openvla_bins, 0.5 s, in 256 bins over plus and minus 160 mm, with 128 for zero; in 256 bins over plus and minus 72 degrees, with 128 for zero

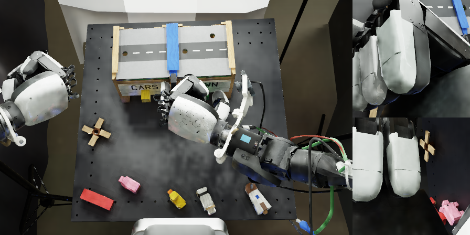R 32 -59 813, -14 -21 97, 97 15 17, 89, tips 33 130 70, 37 13 79, 22 74 4, 36 74 -10, 49 73 -28. L -269 -99 751, -26 -48 84, 95 -28 13, 7, tips 25 -87 80, 24 -51 82, 23 -73 23, 39 -70 12, 57 -68 2. Camera 839, -5 -35 -94

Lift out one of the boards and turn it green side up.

129 126 118 128 128 128 252 128 128 128 128 128 128 128 128 128 128 128 128 128 128 128 128 128 128 128 128 128 11 128 128 128 128 128 128 128 128 128 128 128 128 128 128 128
